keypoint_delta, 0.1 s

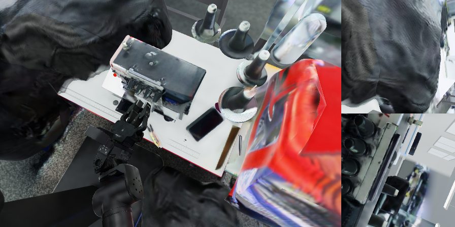R -90 577 204, 44 0 90, 83 -38 -41, 26. L -549 476 425, 52 57 63, 76 2 -65, 107. Camera 783, 0 96 29, 100 0 0

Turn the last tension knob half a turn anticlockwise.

R507502495495481503509523496
